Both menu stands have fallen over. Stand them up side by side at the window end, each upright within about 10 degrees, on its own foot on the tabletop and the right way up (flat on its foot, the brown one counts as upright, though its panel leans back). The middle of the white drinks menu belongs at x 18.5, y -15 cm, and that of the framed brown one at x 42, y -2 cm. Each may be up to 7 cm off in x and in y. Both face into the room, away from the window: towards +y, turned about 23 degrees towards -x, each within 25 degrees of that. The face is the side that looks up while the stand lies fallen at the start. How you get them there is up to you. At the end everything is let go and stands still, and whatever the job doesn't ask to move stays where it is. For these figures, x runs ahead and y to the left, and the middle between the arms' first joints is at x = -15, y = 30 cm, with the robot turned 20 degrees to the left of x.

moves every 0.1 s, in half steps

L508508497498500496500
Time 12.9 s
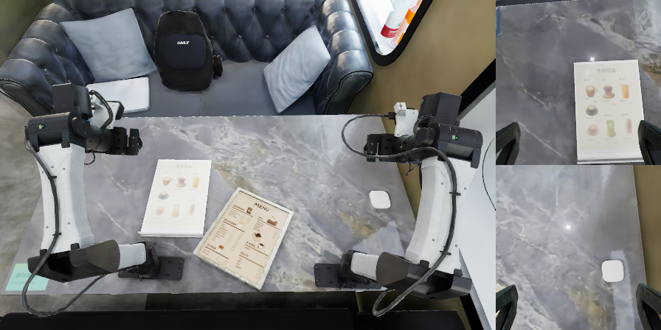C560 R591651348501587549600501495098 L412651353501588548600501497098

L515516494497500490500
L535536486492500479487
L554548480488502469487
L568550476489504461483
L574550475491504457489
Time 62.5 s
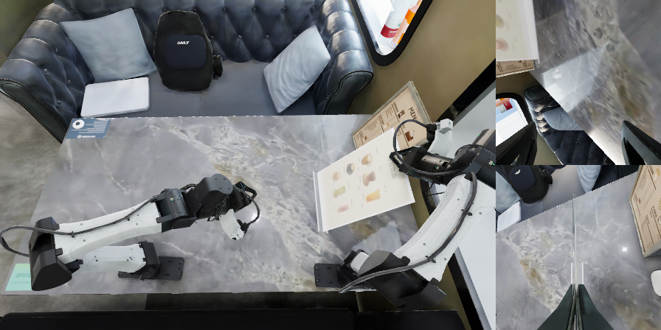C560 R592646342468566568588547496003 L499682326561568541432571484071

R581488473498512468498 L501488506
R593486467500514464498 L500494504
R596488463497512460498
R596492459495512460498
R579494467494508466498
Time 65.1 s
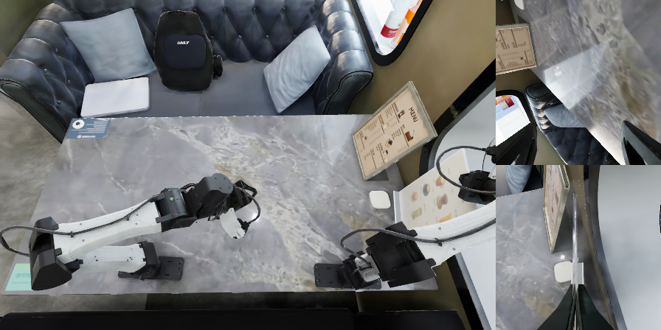C560 R630644325510572569598504481003 L499680326561567543432572485071

R517512486491502495498
R511508491494502497498
R508506497
R504504500
hold
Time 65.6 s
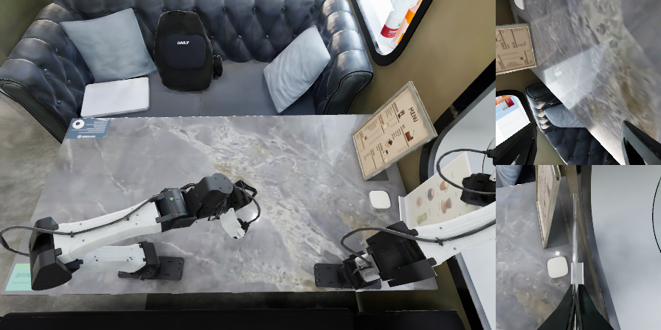C560 R632646324513574566598500480003 L499680326561567543432572485071

hold
hold
hold
R500504500
R500510500
R500522500
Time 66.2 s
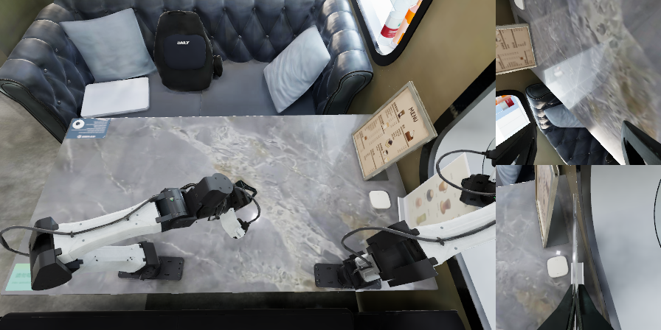C560 R632647324513574566598501479003 L499680326561567543432572485071

R498528498
R494528497
R491520495
R489510495501500494498
R490506497501500494498
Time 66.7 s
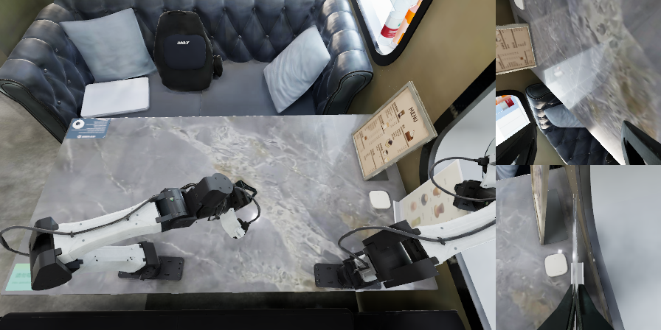C560 R634655324512575565598503479003 L499680326561567543432572485071

R490506497501500494498
R492508497
R492508497
R496510496
R498510498498500500514
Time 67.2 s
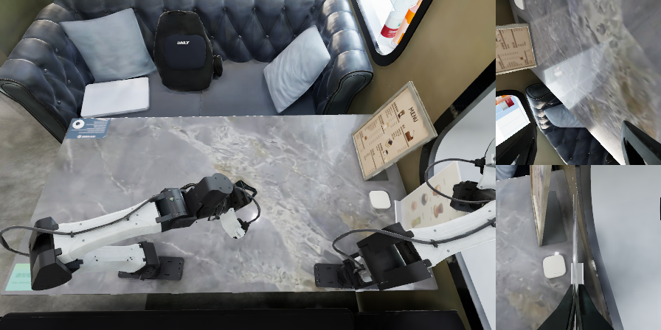C560 R633655324514574566598500479005 L499680326561567543432572485071

R496510498498500500505
R496506496
R496504496
R496502496
R496502496
R496500496
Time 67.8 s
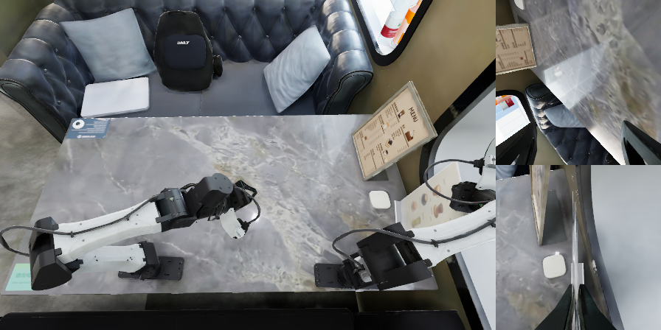C560 R633656324514574566598500479005 L499680326561567543432572485071

R496500496498500500509
R498500498498500500509
R498500498498500500521
R498498498500500502517
R498488496502500502524
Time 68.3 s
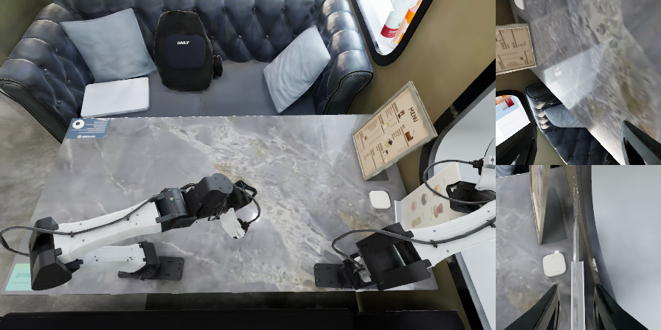C560 R633656323514574565598500479030 L499680326561567543432572485071

R498476498506500499517
R501450494511500495514
R503428494519498492507
R506418495523498491508
R506420499525496491506
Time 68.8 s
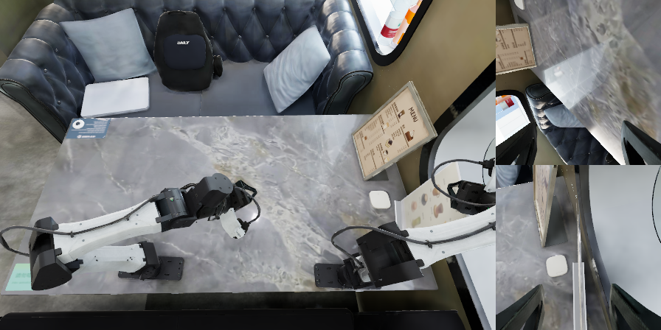C560 R631648320516571569597500477056 L499680326561567543432572485071

R506436503521494494505
R507450505518494496500
R507468507514496496500
R509478507510496497500
R507484507508498499500
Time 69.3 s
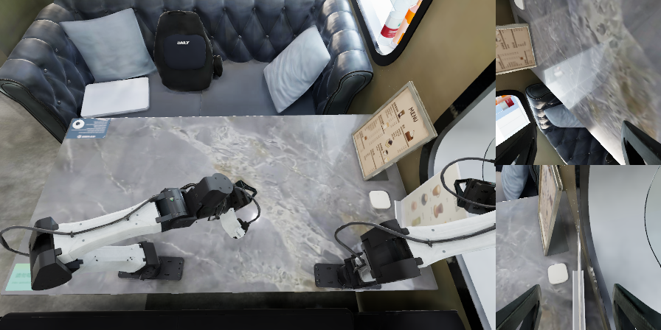C560 R631642319516566573598500478059 L499680326561567543432572485071

R509484507506498499500
R509486507506498499500
R509486505506498499500
R505490506
R502492504
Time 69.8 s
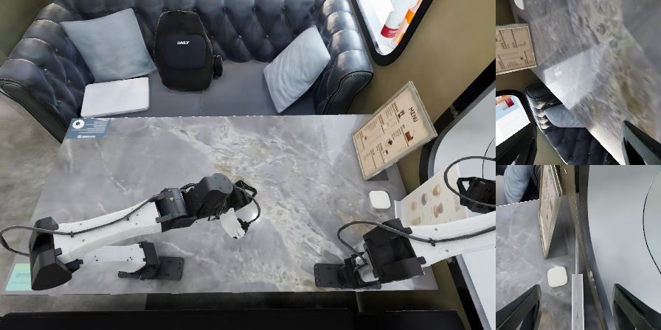C560 R632641320516565575598500479059 L499680326561567543432572485071

R500496502
hold
hold
hold
hold
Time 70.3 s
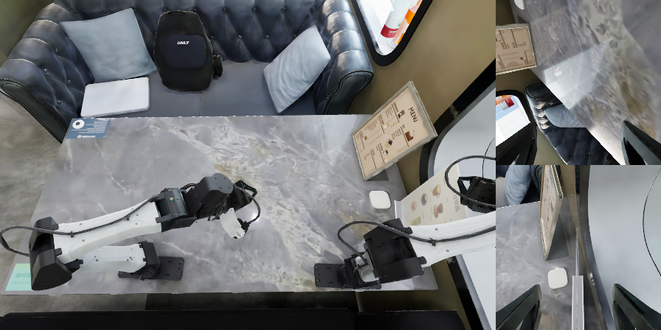C560 R632640320516564575598500480059 L499680326561567543432572485071

hold
hold
hold
hold
hold
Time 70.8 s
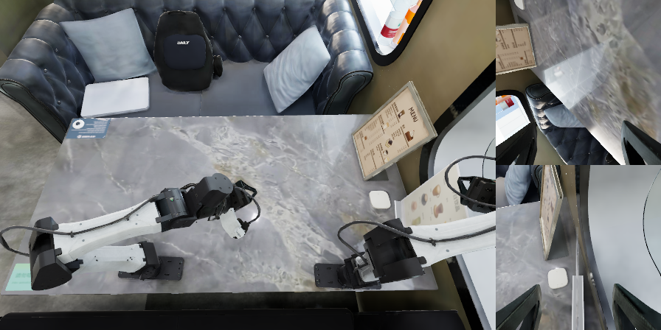C560 R632640320515564575598500480059 L499680326561567543432572485071

hold
hold
hold
hold
hold
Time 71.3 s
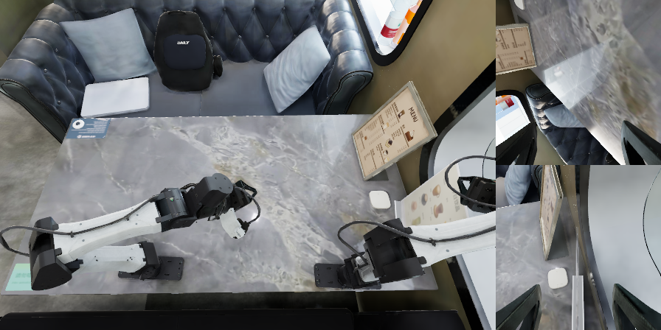C560 R632640320515564575598500480059 L499680326561567543432572485071

done
